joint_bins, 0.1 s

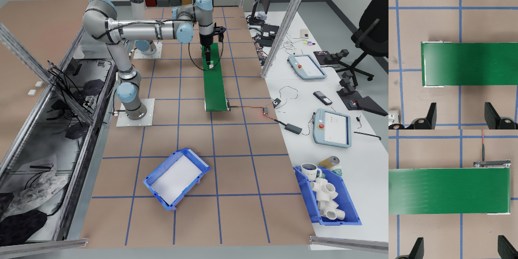R joints 93 -90 92 -99 -91 2, 517 -220 334, 12 0 -99, 0 -100 0, 89. L joints -88 -97 -77 -94 90 2, 557 259 363, 0 0 -100, 0 -100 0, 61. Camera 426 -1114 1013, 0 51 -86, 100 -1 -1

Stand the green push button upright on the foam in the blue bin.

131 132 126 126 128 131 255 128 128 128 128 128 128 173
